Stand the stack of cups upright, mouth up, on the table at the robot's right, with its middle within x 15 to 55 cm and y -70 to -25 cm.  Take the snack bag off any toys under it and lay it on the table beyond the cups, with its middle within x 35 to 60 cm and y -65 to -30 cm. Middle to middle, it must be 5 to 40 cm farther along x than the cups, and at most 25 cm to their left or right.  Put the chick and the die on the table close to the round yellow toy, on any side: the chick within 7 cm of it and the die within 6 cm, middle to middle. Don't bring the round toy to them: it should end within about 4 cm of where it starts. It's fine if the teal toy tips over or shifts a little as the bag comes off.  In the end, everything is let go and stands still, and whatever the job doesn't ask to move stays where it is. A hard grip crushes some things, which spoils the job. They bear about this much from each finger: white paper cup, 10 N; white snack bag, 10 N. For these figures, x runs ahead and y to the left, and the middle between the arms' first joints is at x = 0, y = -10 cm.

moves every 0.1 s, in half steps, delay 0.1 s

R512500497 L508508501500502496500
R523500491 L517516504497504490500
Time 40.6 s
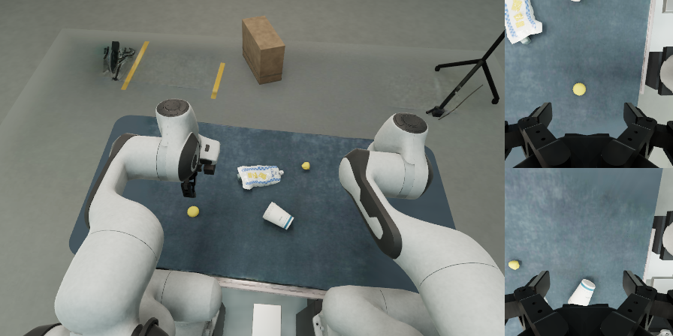C559 R578703353498600500493500400085e570619235 L454705361500600497491497400085e445618246

R539500488 L533534507494508483500
R552500482 L547550511491512473500
R587502468 L574580516487520457500
R616502455 L595604520482524446500
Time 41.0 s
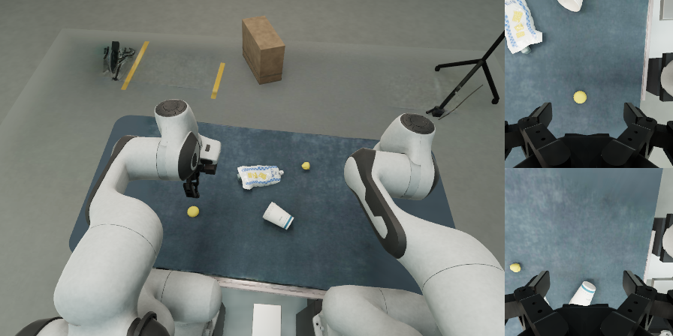C559 R584702353498600501492501400085e570619234 L459708362510599495486496401085e443616251

R646504440 L611624524479528436500
R663506430 L618636528477530434500
R669506427498498498500 L620642533477532432500
R667506426 L619644537475534434500
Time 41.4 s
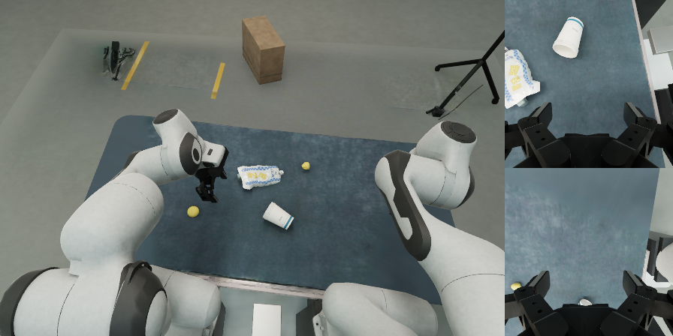C559 R607702345498600501491501400085e569620233 L477725364542589481470494405085e442613271

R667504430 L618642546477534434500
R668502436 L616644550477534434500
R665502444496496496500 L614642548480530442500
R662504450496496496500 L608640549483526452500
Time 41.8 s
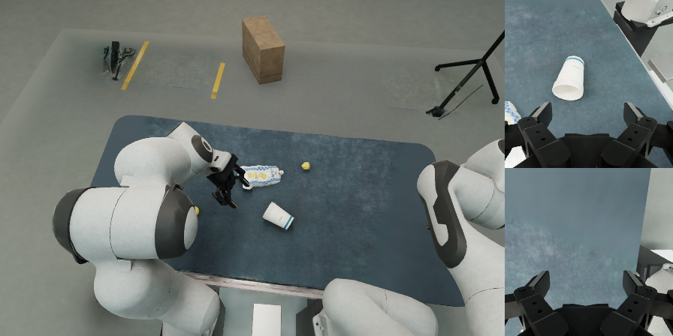C559 R632702334498600502491502400085e569620233 L494743367565568465455498411085e451615302

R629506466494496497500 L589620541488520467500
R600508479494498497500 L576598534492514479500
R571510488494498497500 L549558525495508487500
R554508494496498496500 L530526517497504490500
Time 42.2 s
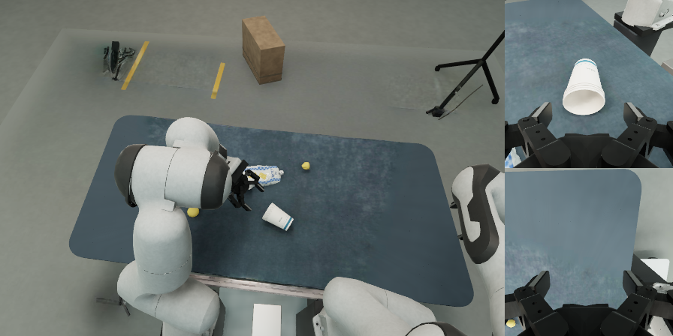C559 R647702329499600502491502400085e571618237 L505759371569558457448499415085e460625324

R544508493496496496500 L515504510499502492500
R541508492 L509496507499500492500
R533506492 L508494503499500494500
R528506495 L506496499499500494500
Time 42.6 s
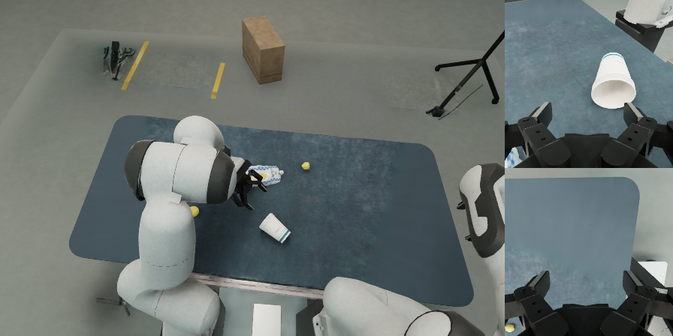C559 R651702329499600501492501400085e573617240 L507760373569558456447499415085e462628328

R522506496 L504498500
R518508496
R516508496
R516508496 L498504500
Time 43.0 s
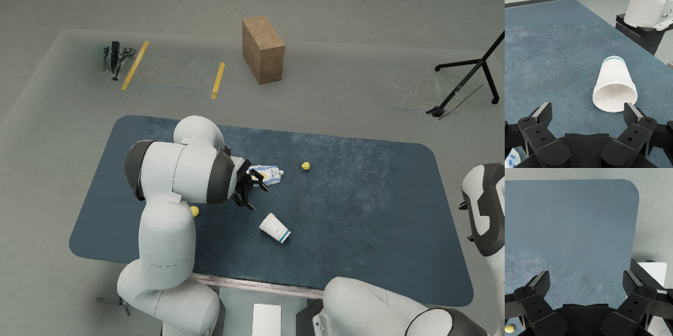C559 R652702329499600501492501400085e573616240 L508759372570556456447500415085e462628328

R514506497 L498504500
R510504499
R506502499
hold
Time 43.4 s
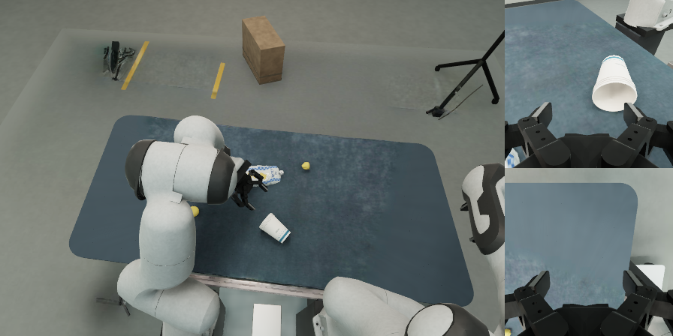C559 R653703328500600500493500400085e573616241 L507760372570556456447500415085e462628328

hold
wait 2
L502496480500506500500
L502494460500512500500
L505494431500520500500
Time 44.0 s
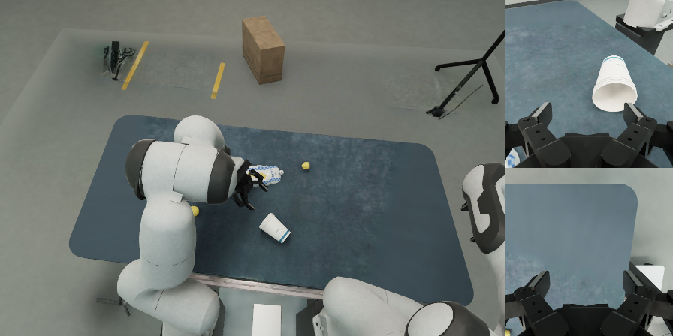C559 R654703328500600500493500400085e573616242 L508759372571555455446501416085e463628328

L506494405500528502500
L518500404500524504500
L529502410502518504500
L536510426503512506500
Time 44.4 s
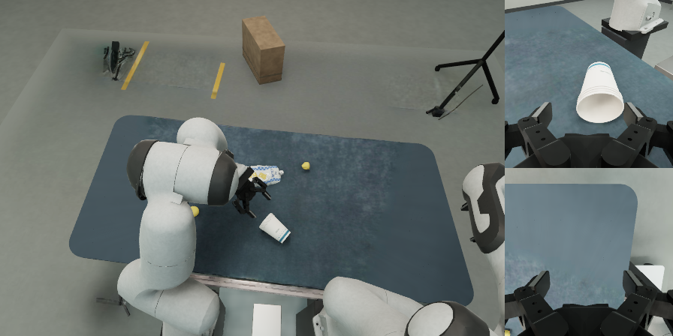C559 R654703328500600500493500400085e573616242 L511761361567553448438500421085e464628327

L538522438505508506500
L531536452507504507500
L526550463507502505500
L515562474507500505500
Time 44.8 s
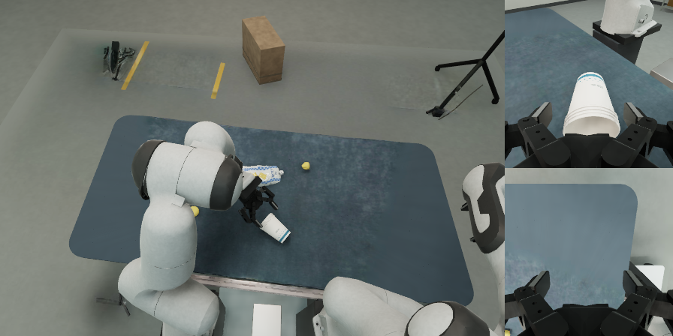C559 R654703328500600500493500400085e573616242 L516764354565553445436500423085e466628327

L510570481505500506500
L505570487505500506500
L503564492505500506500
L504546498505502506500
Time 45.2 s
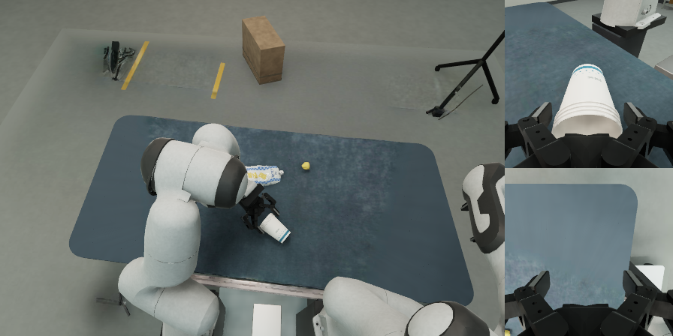C559 R654703328500600500493500400085e573616242 L517772351565553446436500423085e468631330

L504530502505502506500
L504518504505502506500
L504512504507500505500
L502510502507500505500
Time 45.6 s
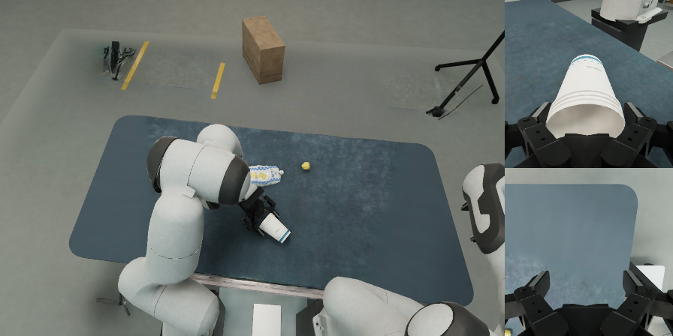C559 R654703328500600500493500400085e573616242 L517774352565554446436500423085e470634332

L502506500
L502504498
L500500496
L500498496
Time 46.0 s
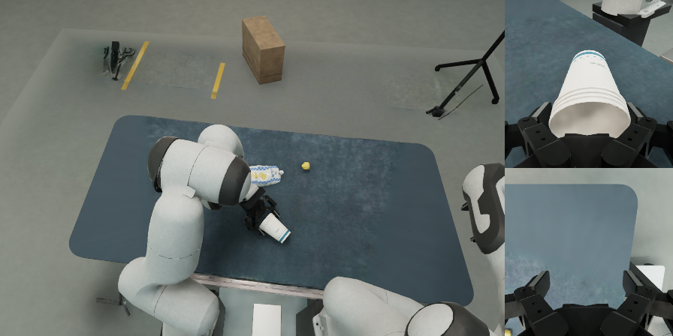C559 R654703328500600500493500400085e573616242 L518776352564556447436500423085e470634332

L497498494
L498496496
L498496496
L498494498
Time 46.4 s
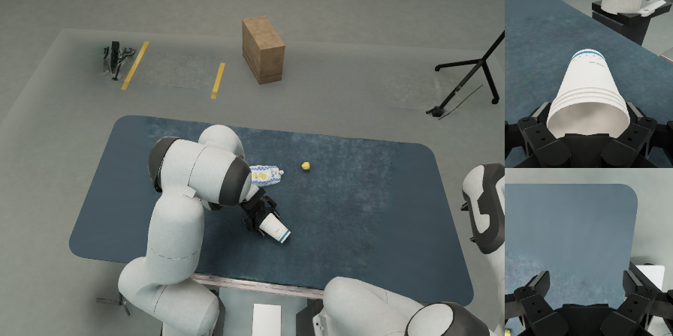C559 R653703328500600500493500400085e573616242 L518776352564556447436500423085e470634332

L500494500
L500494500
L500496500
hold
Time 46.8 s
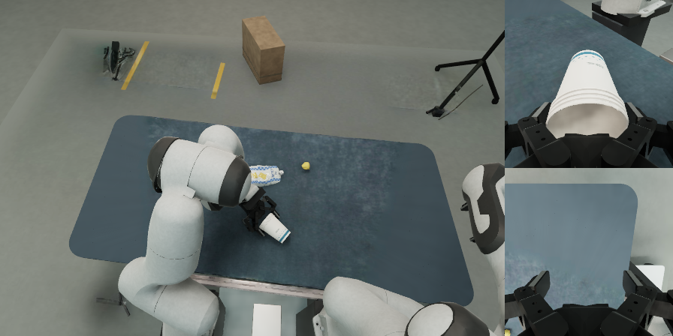C559 R653703328500600500493500400085e573616242 L518775352564556447436500423085e470633331

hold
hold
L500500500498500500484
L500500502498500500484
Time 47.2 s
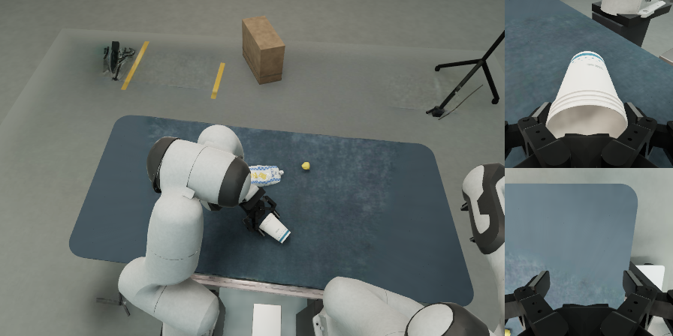C559 R653703328500600500493500400085e573616242 L518775351564556447436500423082e470633331

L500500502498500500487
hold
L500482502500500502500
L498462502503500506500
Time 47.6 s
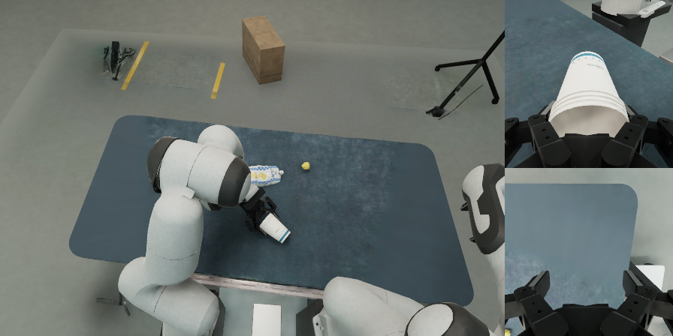C559 R653703328500600500493500400085e573616242 L518775352564556447436500423069e469632330

L500420502509500513500
L500382500514500519500
L516356500528502537500
L530344501540500552500
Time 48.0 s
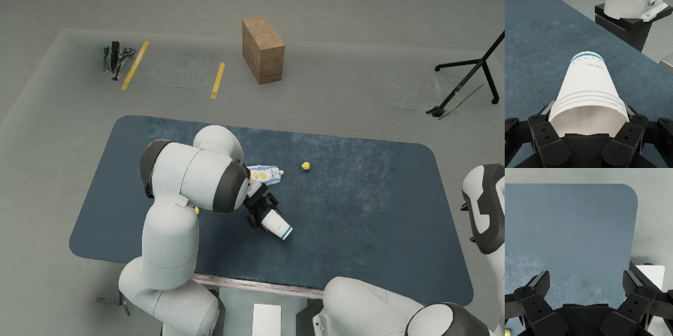C559 R653703328500600500493500400085e573616242 L519765354560563451436500423069e467625320

L552360500551500563500
L566382499556498568500
L575414502560498570500
L571442508558498568500
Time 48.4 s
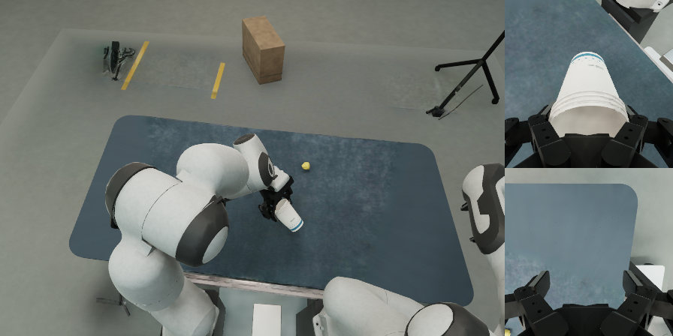C559 R653703328500600500493500400085e573616242 L529745355533590471435499424069e461614298

L550470513541496548500
L555488522539496548500
L535500528528494535500
L556500536537494544500
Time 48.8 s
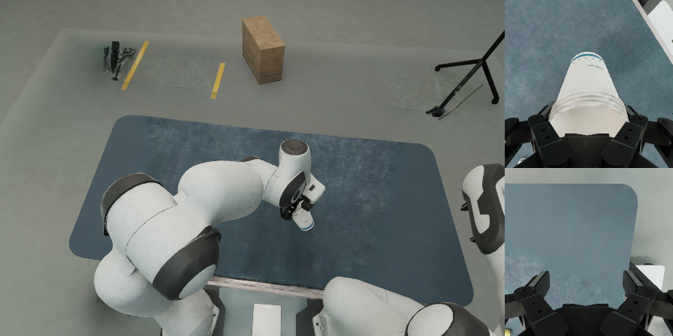C559 R653703328500600500493500400085e573616242 L538740355509599493435500424069e462613292

L587514541544496554500
L617526544551496565500
L630546544547496563500
L630566548544494558500
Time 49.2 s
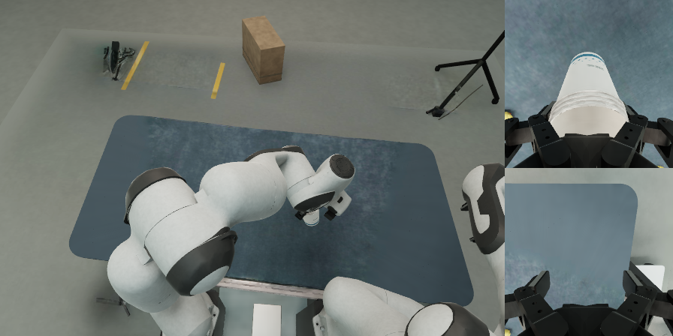C559 R653703328500600500493500400085e573616242 L549739357483597516435501424069e472617296

L600586552533492543500
L572596553524492532500
L544598552514492521500
L525592550510494515500
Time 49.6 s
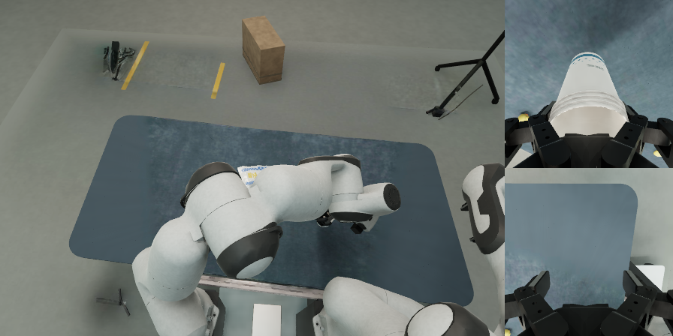C559 R653703328500600500493500400085e573616242 L563751359468591527435500424069e489627304

L515570543507494511500
L510552535507496507500
L509536529509498505500
L507530527509498505500
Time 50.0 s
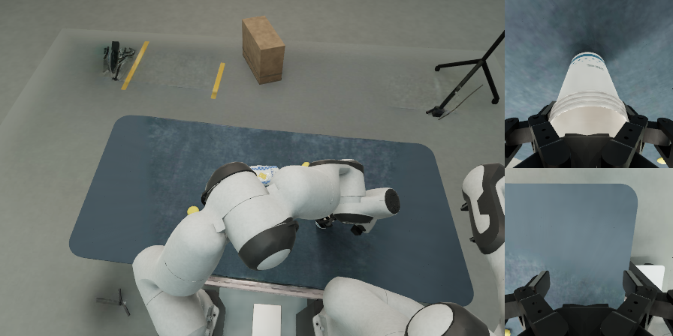C559 R653703328500600500493500400085e573616242 L564761361465590526437498422069e496633308

L507522525508498503500
L507516525508498503500
L507512525508500503500
L505510526508500503500
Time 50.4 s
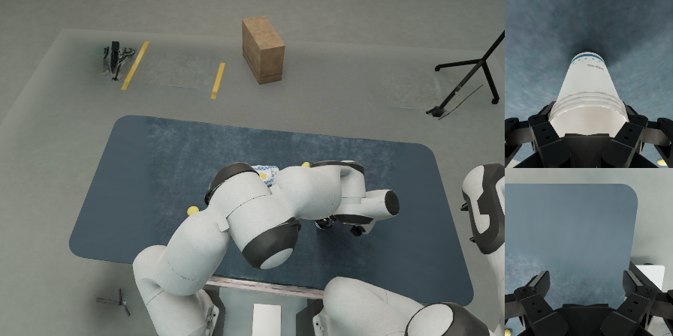C559 R653703328500600500493500400085e573616242 L564762361464589527437498422069e497634309

L505510524506500503500
L505510524506500503500
L504510520
L502508514
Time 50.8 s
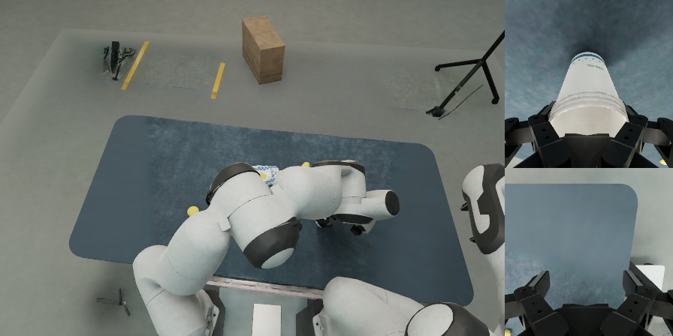C559 R653703328500600500493500400085e573616242 L564763363464589529437500423069e498635309

L501504506
hold
L498496498
L496496496
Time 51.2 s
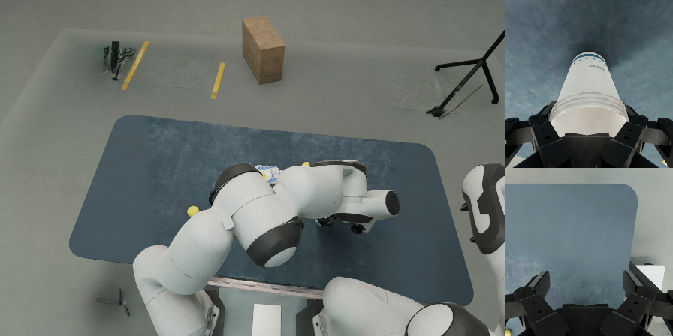C559 R653703328500600500493500400085e573616242 L565764364463588530437500422069e499636310

L496496496
L496498498
L498498498
hold
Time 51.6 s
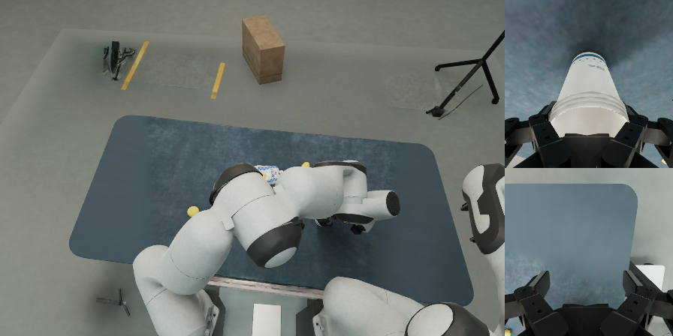C559 R653703328500600500493500400085e573616242 L565764364463588530437499422069e499636310

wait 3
L498498498500500498516
L498496498500500498516
L498498498500500498513
hold
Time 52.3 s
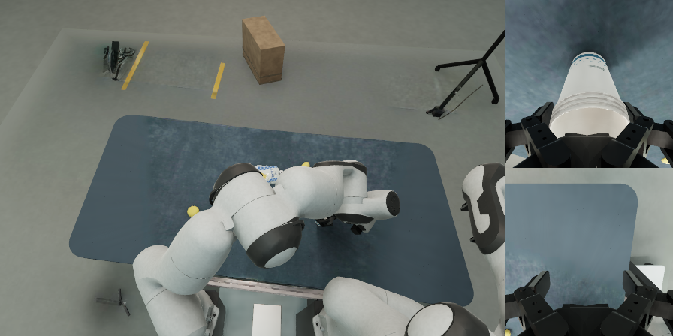C559 R653703328500600500493500400085e573616242 L565764364463588530437500422085e499636310

L503478494
L509458491
L518426482
L523398475
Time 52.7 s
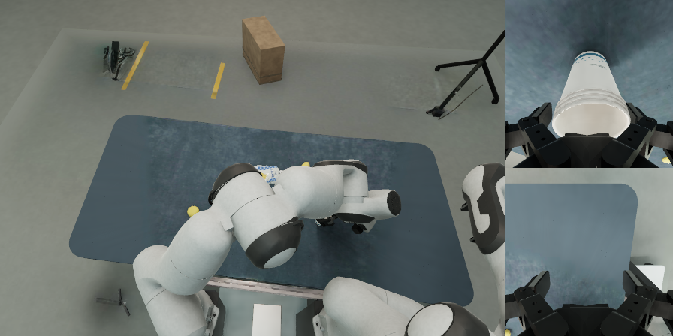C559 R653703328500600500493500400085e573616242 L566760364463588531437501422085e497635309

L520378496493500495500
L510368521487500489500
L492400575476500480477
L475434621471500475477
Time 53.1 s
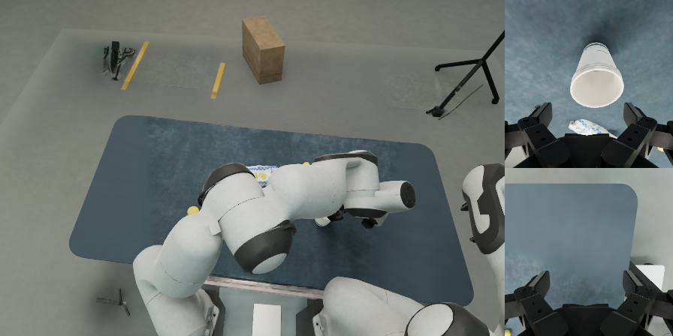C559 R653703328500600500493500400085e573616242 L569742366468590530438503422082e492630307

L464474655467502469480
L468502670466504465490
L476516672468504463500
L488522668468504463500
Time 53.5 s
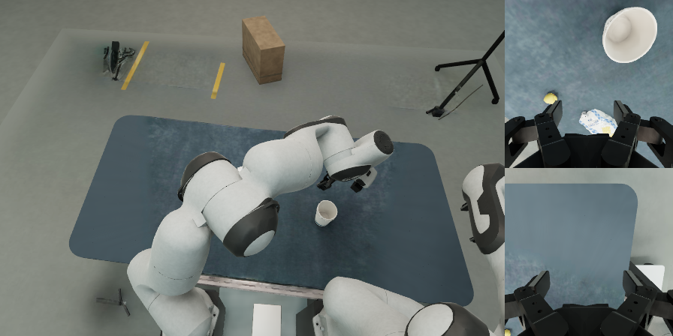C559 R653703328500600500493500400085e573616242 L560736390480597516439500421062e485629315

L499548663472506465500
L507572658474506467500
L516608633481506474500
L522636608486506479500
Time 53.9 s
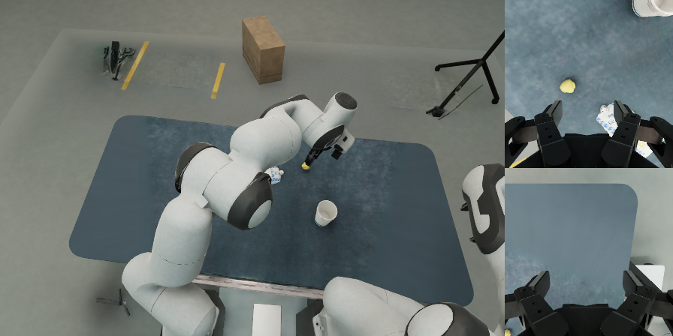C559 R653703328500600500493500400085e573616242 L555742413493600504439499421062e483637327

L530628575490506485500
L536608550493506487500
L536566532495504488500
L531530523497504488500
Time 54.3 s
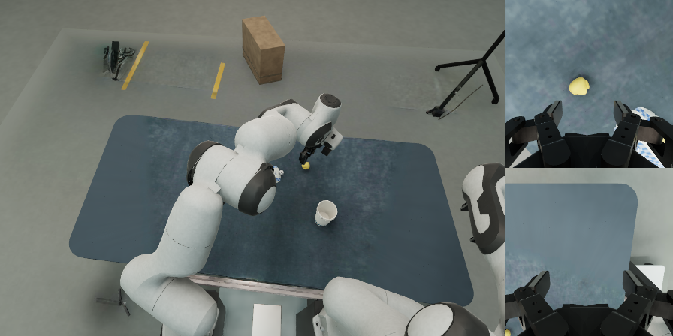C559 R653703328500600500493500400085e573616242 L555759420495600501439498421062e486647336

L524508520499504488500
L520500516499504490500
L517502512497504490500
L515506510497504490500
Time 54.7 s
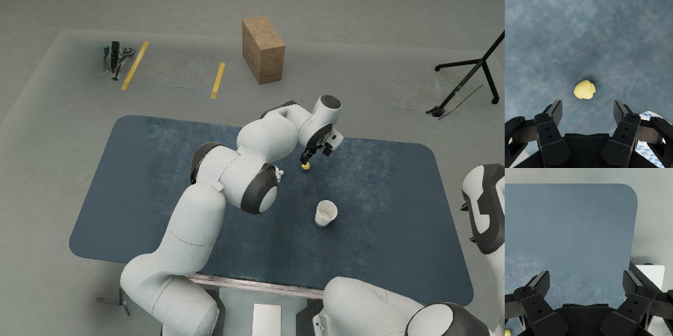C559 R653703328500600500493500400085e573616242 L557759421497600501438499421062e486650338

L511510509497502492500
L507510509
L505510506
L504504502
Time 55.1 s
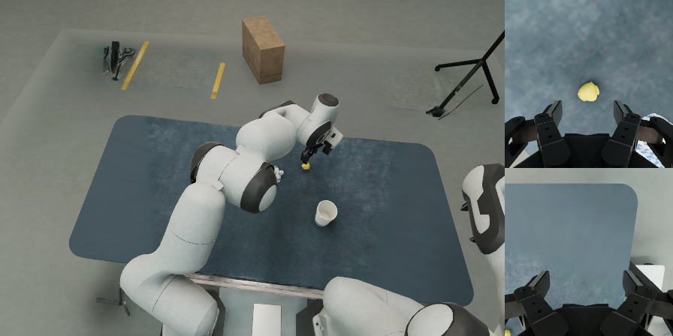C559 R653703328500600500493500400085e573616242 L558760423500600500437500422062e486651338

hold
L502496498
L500496498
hold
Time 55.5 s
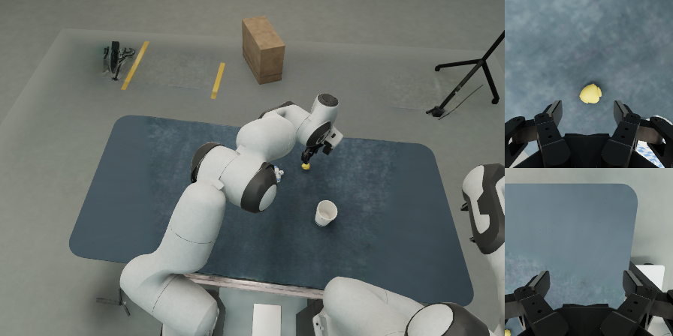C559 R653703328500600500493500400085e573616242 L559760423501600500437500422062e486651339

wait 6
L496506498500510502500
L494514499500520502500
L492528497500538502500
L490542497500550502500
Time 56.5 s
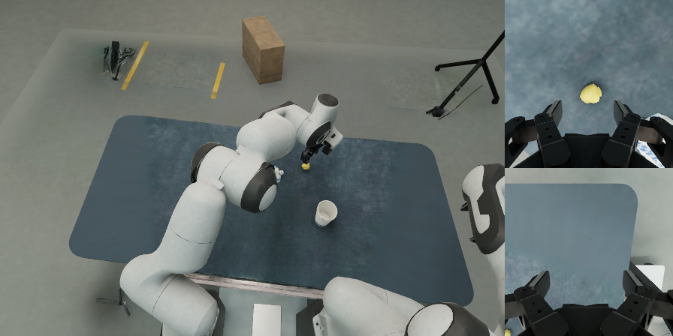C559 R653703328500600500493500400085e573616242 L558761422500600499432500427062e486652339

L490554499502558500500
L490562503502562500500
L490568505502548500500
L495572507502534500500
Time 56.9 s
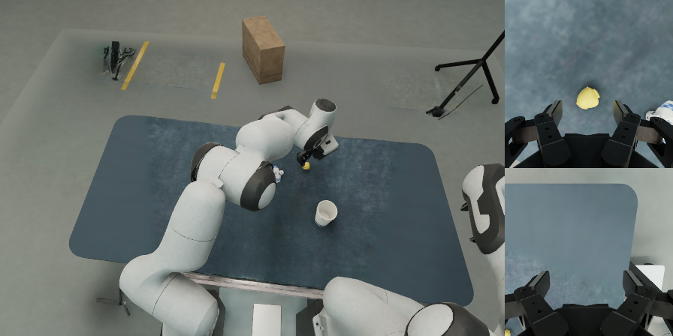C559 R653703328500600500493500400085e573616242 L557768422500600498415499448062e486654341

L497562506504520500500
L501552506504512500500
L501534506504508502500
L501518508502506502500
